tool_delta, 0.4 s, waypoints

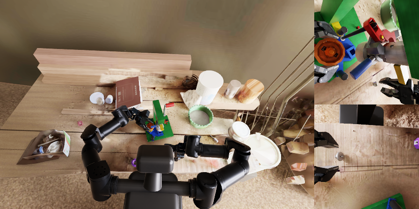R 148 1223 368, -26 97 -1, 3 1 100, 41. L -31 1186 592, 68 70 -20, -28 0 -96, 58. Camera 1276, 2 83 56, 100 -2 0

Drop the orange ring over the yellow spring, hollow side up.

R500500500500500500501 L494501506500500500486
